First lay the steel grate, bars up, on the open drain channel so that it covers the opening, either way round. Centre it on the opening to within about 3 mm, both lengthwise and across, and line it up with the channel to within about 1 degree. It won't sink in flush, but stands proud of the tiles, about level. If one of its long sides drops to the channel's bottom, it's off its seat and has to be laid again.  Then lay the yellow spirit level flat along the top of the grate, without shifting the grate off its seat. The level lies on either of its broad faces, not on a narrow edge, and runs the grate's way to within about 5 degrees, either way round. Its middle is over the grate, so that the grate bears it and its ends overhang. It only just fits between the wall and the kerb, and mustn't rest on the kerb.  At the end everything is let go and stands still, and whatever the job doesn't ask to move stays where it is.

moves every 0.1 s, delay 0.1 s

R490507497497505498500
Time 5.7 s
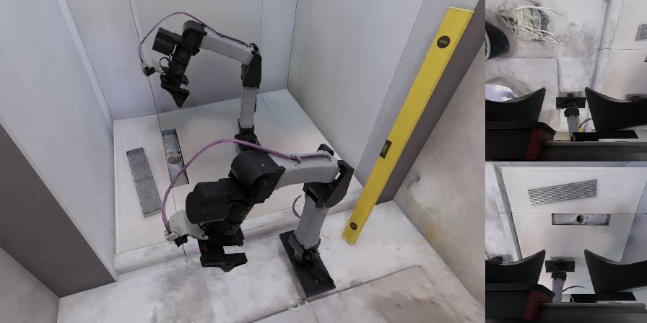C545 R435661486454588484469501595087 L484663331457589486468499595087

R481513493495511496500
R463528486490522493500
R451539481487530490500
R447550477484537487500
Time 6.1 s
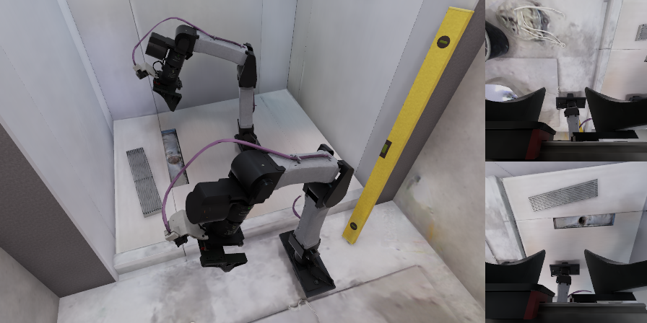C545 R424668483456588485484509598087 L484663331457589486468499595087

R446556475483541486500
R448559474483544487500
R450561474483546487500
R454566475484547487500
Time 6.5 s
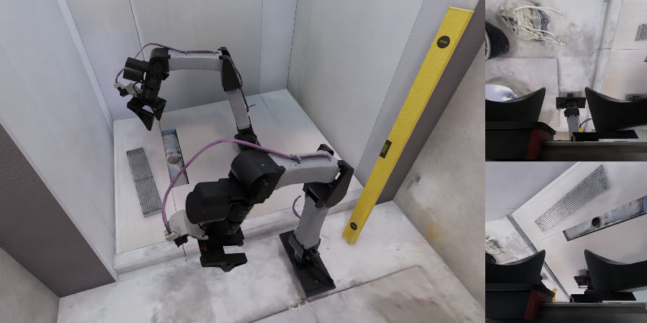C545 R406688476463592486525525594087 L484663331457589486468499595087

R455571475485548487500
R460578477487548486500
R464583479488548486500
R474580484491543486500
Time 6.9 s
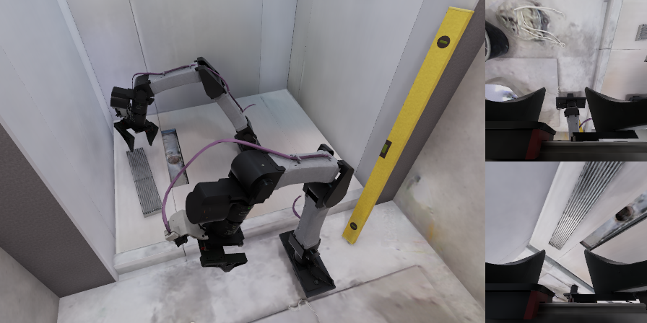C545 R391714468469594488567530568087 L484663331457589486468499595087

R482576488493537487500
R493561493497525488500
R501550497500516490500
R503537499502508492500
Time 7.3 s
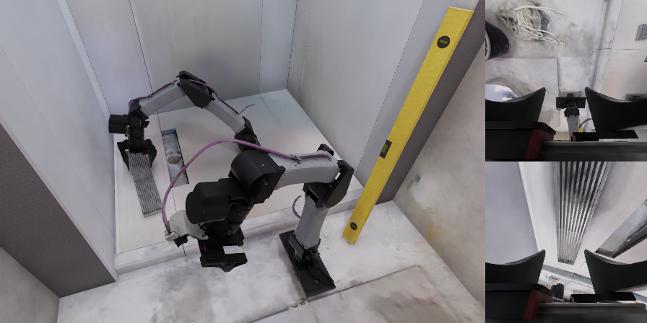C545 R389736466481598491587521544087 L484663331457589486468499595087

R503529499502505494500
R501519499502502497500
R499510498
R498505498
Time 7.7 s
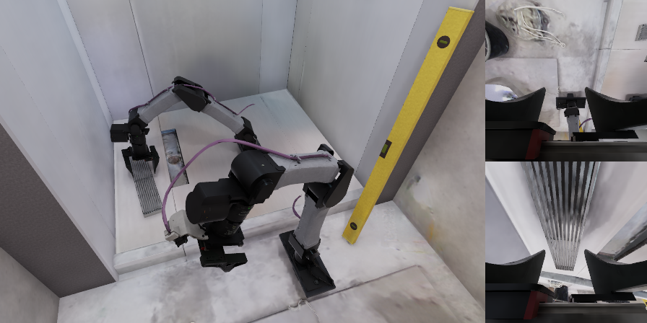C545 R390742466486599492590516542087 L484663331457589486468499595087

R497504498
R498504498
R498504499
R498504499
R499504500
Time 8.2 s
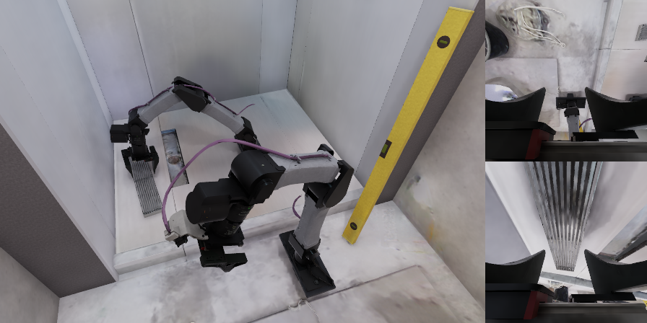C545 R390743466486599493589516542087 L484663331457589486468499595087

R499503500
hold
R498498500
R498498500
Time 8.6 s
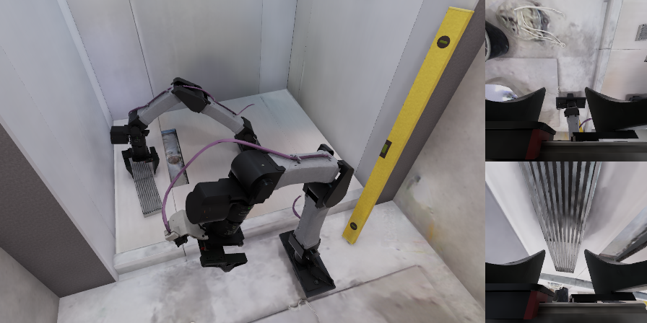C545 R390744466486599494590515542087 L484663331457589486468499595087

R498498499
R499498499
R499498499
R498498500
R498498500
R498498500
R499498500
R499498500
R499498500
R499498500
R499498500
R499498500
R498499500
R499501499
R498503499500501500500
R500507500500501499500
R502511500500501497500
R498514499500500499500
R495513497499500501500
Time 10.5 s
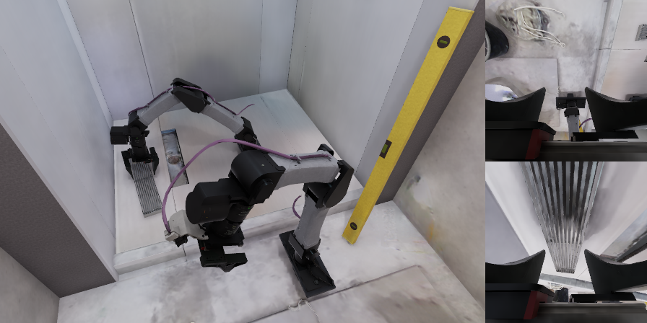C545 R389745466486599494590515541087 L484663331457589486468499595087

R493510497498500502500
R496507497
R500509498499500498500
R502511499500500496500
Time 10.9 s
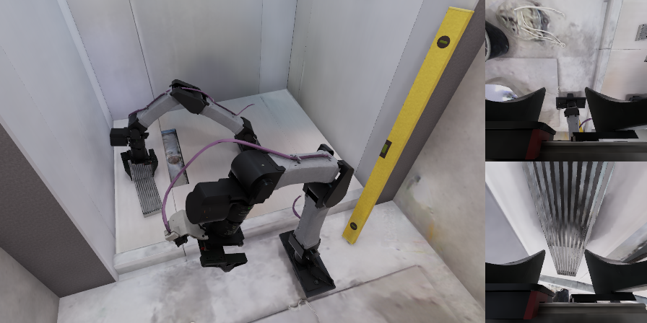C545 R387747466484599493589517541087 L484663331457589486468499595087

R504510499500500496500
R503507499502500494500
R503505499503500491500
R502503498504501491500
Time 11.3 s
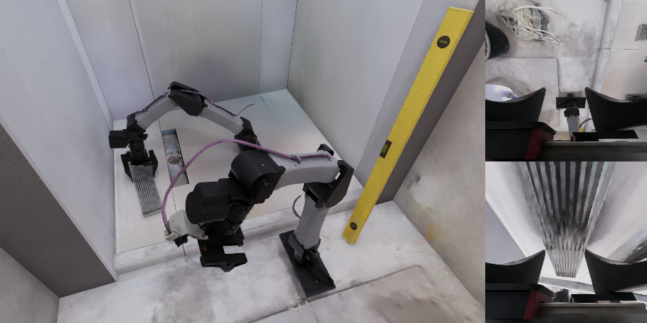C545 R388749466489599494590513542087 L484663331457589486468499595087

R501502499504501493500
R502503499503501496500
R501503500502500498500
R502503501
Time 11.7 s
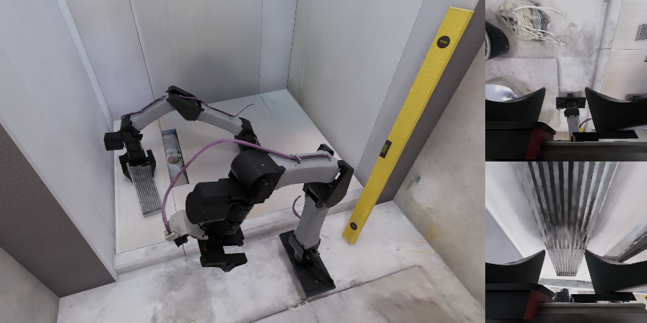C545 R388748465495600497591506542087 L484663331457589486468499595087

R503503501
R503503501
R502503501
R502503500
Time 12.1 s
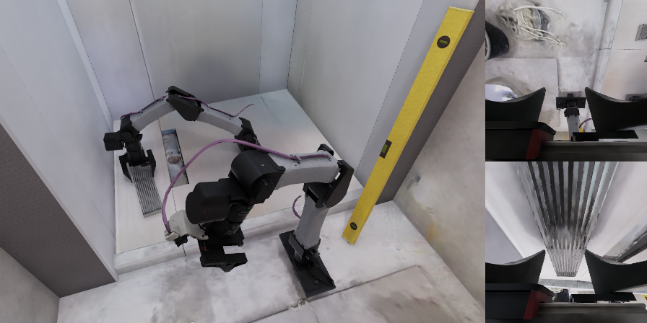C545 R387748465495600498591505542087 L484663331457589486468499595087

R502503500
R502501500
hold
hold
R501501500500501499460
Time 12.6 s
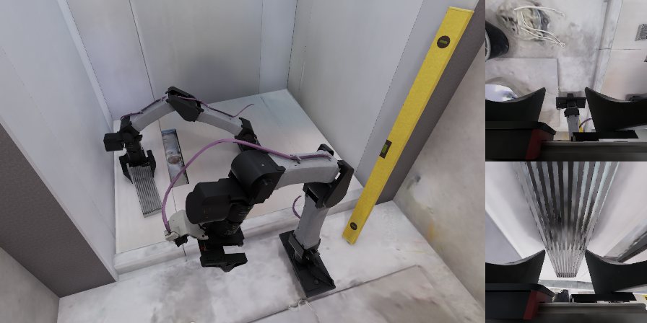C545 R388749465495600498591505542087 L484663331457589486468499595087

R501501500500501499460
R500500499500500500465
R499500499500500500464
R500500499500500500464
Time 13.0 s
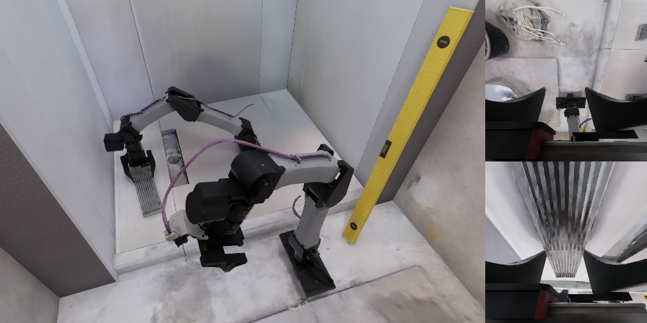C545 R388749465497600499591504542080 L484663331457589486468499595087

R497493499500500502490
R495486498499500504490
R493476498499500506490
R490467499498500508490
R494464513499502508490
R498460527499503508490
R500459531499502508490
R501459541499503507490
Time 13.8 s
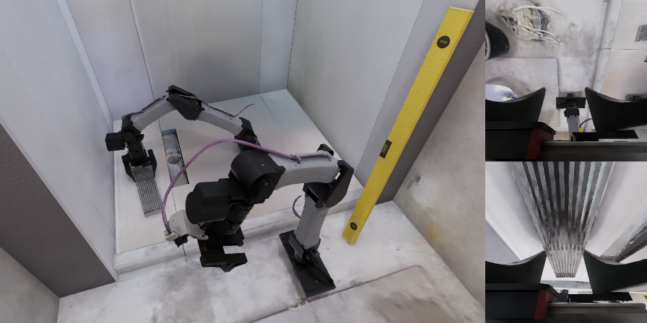C545 R391749469498600499592502540080 L484663331457589486468499595087

R502459545499503508490
R503459541499502509490
R506460539500501508490
R508461537499500508490
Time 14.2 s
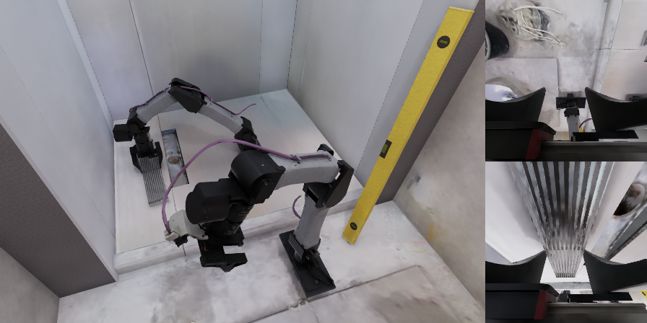C545 R395749482500600501594499535080 L484663331457589486468499595087

R508462533499499508490
R511463534499500509490
R513464535499500509490
R514465532499500508490
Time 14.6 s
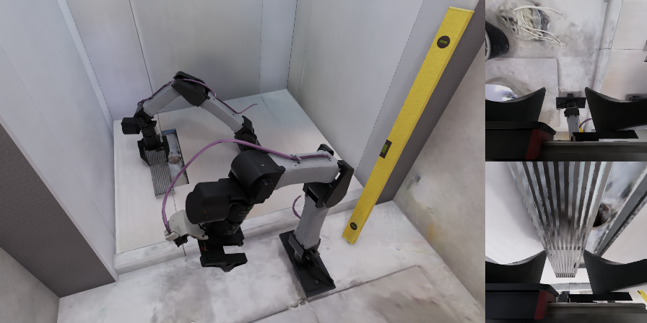C545 R402749492502600501595497532080 L484663331457589486468499595087

R515468531499500507490
R513469528499500508490
R513470524499499508490
R507469517499499508490
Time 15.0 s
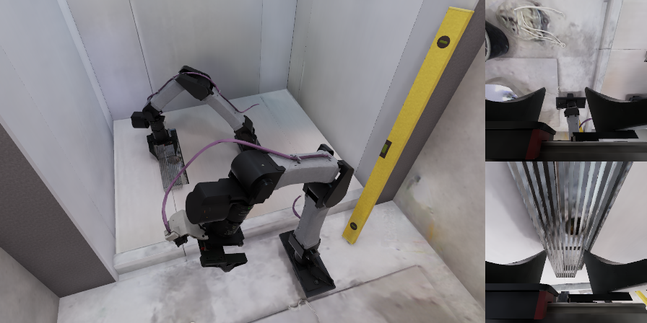C545 R410749501505600501595494530080 L484663331457589486468499595087

R504472513499499508490
R503474511498499509490
R504475511498499508490
R505476511498499507490
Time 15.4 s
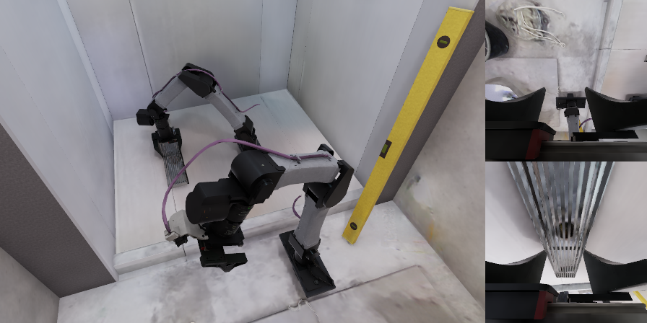C545 R414749505505600501596494529080 L484663331457589486468499595087

R502477509499499507490
R500479505499499507490
R499482504499499506490
R499485503499499506490
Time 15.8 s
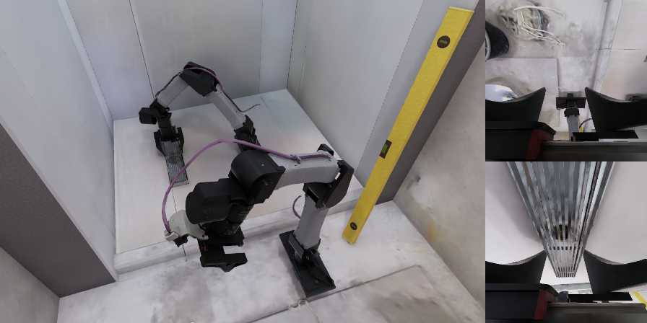C545 R415749506505600501596495529080 L484663331457589486468499595087

R500488503498499505490
R500488503498499505490
R500488503499499505490
R501488503499499504490
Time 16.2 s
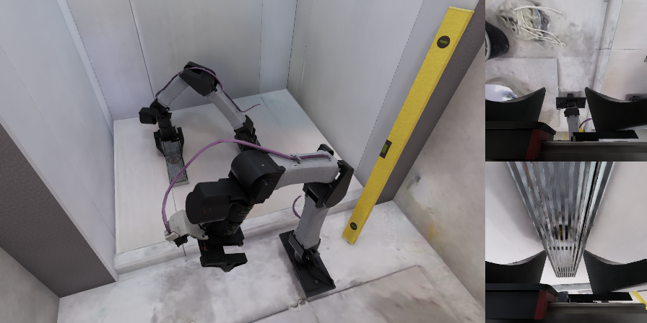C545 R415750506504600501596496529080 L484663331457589486468499595087

R501488503499499504490
R501488503499499504490
R501488503499499504490
R501488503499499504490
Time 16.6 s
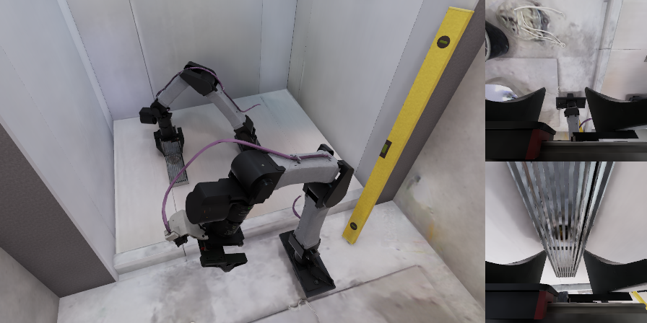C545 R415750506504600501596496529080 L484663331457589486468499595087

R500488503499499503490
R495487501499499504490
R492487499500500504490
R492490498499500504490
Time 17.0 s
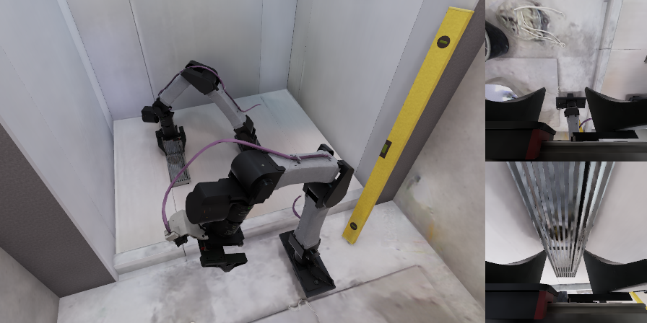C545 R416748507503600501595497530080 L484663331457589486468499595087

R494495498
R496498498
R497499498
R497499499
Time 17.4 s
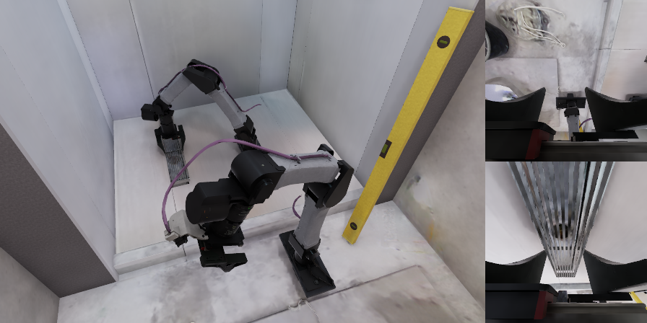C545 R416747507501600500595499530080 L484663331457589486468499595087

R497499499
R497499500
R497499500
R497500500
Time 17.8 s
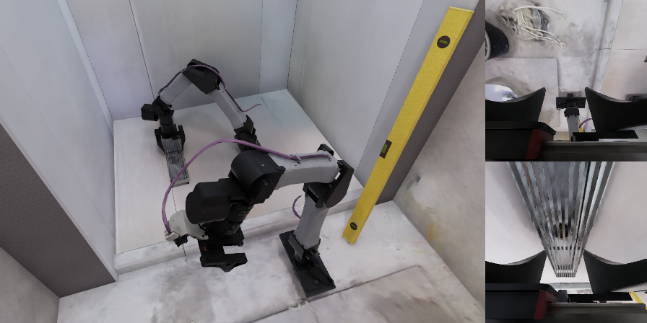C545 R416747507501600500595499530080 L484663331457589486468499595087

R497500500
R498500500
R498499500
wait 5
R501503500
R501504500
R501506499
R501508499
R502509499
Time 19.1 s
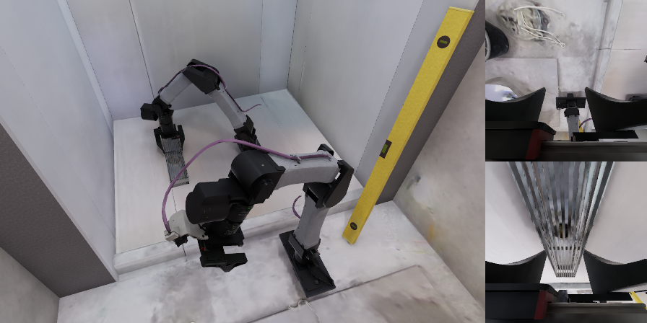C545 R414746507500600500595500530080 L484663331457589486468499595087

R503510499500500498490
R505510499500500497490
R505510499500500497490
R505510500500500497490
R505510500500500497490
R505510500500500497490
R505510500500500497490
R505509500500500497490
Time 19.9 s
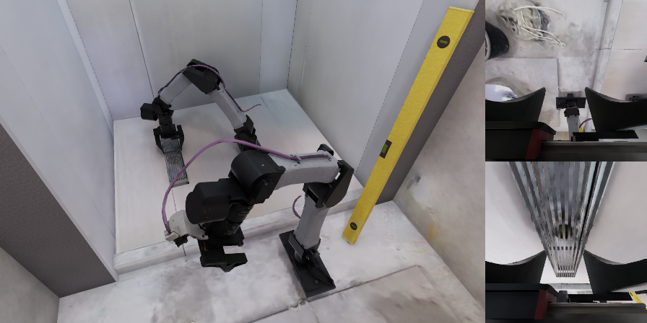C545 R414747507499600500595501530080 L484663331457589486468499595087

R504507500
R503504500
R502502500
R502501500
